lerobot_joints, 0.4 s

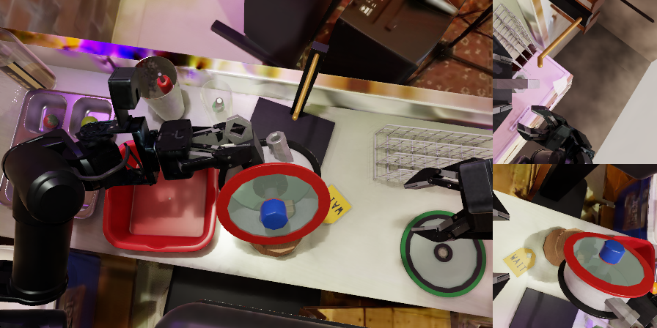R joints -12 -70 1 -147 -19 49 88, 279 -205 302, -12 48 -87, 97 23 0, 54. L joints 8 20 10 -134 64 66 -37, 330 57 292, 25 -97 3, -77 -17 62, 42. Camera 183 25 802, 22 4 -97, 17 -99 0
{"right_j1.pos": -12.0, "right_j2.pos": -69.9, "right_j3.pos": 1.4, "right_j4.pos": -147.1, "right_j5.pos": -19.2, "right_j6.pos": 48.9, "right_j7.pos": 88.0, "right_grip.pos": 51, "left_j1.pos": 8.3, "left_j2.pos": 19.8, "left_j3.pos": 10.0, "left_j4.pos": -134.5, "left_j5.pos": 64.4, "left_j6.pos": 65.5, "left_j7.pos": -37.2, "left_grip.pos": 39}

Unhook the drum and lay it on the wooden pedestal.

{"right_j1.pos": -12.0, "right_j2.pos": -69.9, "right_j3.pos": 1.4, "right_j4.pos": -147.1, "right_j5.pos": -19.2, "right_j6.pos": 48.9, "right_j7.pos": 88.0, "right_grip.pos": 52, "left_j1.pos": 28.2, "left_j2.pos": 7.6, "left_j3.pos": 13.7, "left_j4.pos": -136.8, "left_j5.pos": 76.7, "left_j6.pos": 59.8, "left_j7.pos": -21.5, "left_grip.pos": 0}
